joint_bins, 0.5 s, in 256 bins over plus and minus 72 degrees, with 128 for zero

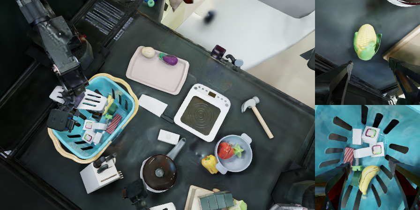R joints -28 -24 49 -18 49 56, 160 -254 115, 33 14 -93, 31 -95 -4, 61. L joints 34 36 -22 12 87 63, 304 107 73, 5 28 -96, -86 51 10, 61. Camera 160 6 757, -23 -15 -96, -55 84 0

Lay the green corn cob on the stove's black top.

128 128 128 128 128 128 255 130 131 139 128 115 127 255
